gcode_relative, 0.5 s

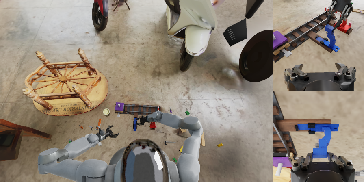R 437 44 126, 3 70 -71, -100 4 0, 38. L 357 223 150, 45 -54 -71, -76 -64 0, 89. Camera 46 17 1541, 47 1 -88, 0 -100 -1

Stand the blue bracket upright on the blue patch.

T1 G91 G1 X-4.4 Y-0.9 Z-4.1 A-0.3 B0.4 C0.3 S0.0
T2 G91 G1 X0.0 Y0.0 Z0.0 A0.0 B0.0 C0.0 S89.0
